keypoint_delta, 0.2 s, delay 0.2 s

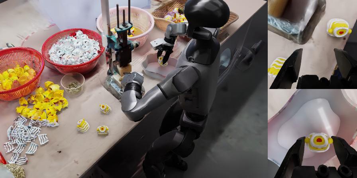R 139 942 1093, -26 95 -15, -42 3 91, 48. L -7 939 823, 10 95 31, 92 4 -40, 58. Camera 1004, 0 73 68, 100 0 0

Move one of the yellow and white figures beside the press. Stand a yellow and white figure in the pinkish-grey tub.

R500520500495500514507499487 L443502486501503492505493517
